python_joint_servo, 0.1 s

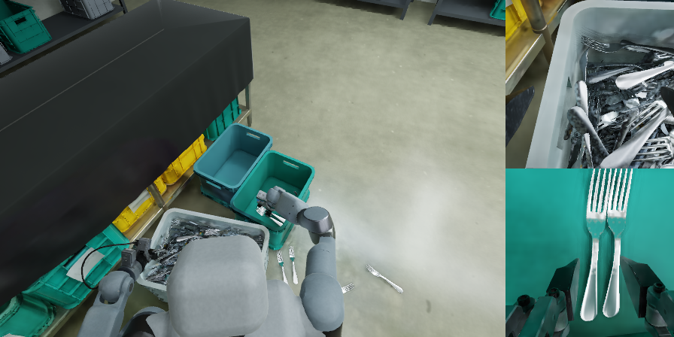R joints 1 73 -73 36 46 -33 -26, 643 -185 85, 25 6 -97, 82 -54 18, 37. L joints 105 -45 -56 -125 -44 36 7, 413 337 361, 77 -20 -61, -26 -97 -1, 101. Camera -107 -56 1471, 62 -4 -79, -10 -99 -3
right.servo_j([0.010, 1.273, -1.278, 0.633, 0.797, -0.580, -0.455])
right.gripper.move(0.037)
left.servo_j([1.840, -0.788, -0.979, -2.190, -0.773, 0.625, 0.118])
left.gripper.move(0.101)

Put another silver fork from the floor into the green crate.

right.servo_j([0.089, 1.153, -1.276, 0.767, 0.804, -0.575, -0.558])
right.gripper.move(0.038)
